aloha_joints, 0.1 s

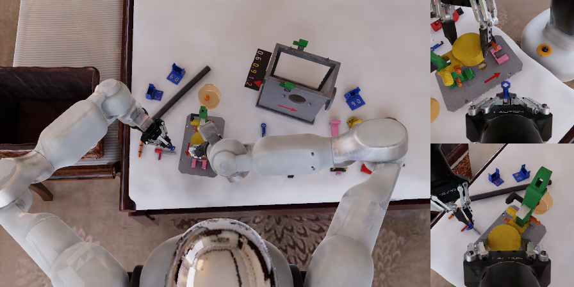R joints 16 61 -77 114 119 -19 58, 430 43 125, 43 27 -86, 53 -85 0, 64. L joints 0 -40 51 -83 -8 -14 70, 429 148 78, -19 -43 -88, -78 61 -12, 10. Camera 51 11 1278, 31 -1 -95, 0 -100 1
[0.000, -0.702, 0.895, -1.447, -0.144, -0.236, 1.224, 0.10, 0.284, 1.063, -1.340, 1.985, 2.074, -0.336, 1.018, 0.63]

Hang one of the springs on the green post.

[0.034, -0.719, 0.861, -1.344, -0.267, -0.297, 1.214, 0.00, 0.284, 1.063, -1.340, 1.985, 2.074, -0.336, 1.018, 0.23]
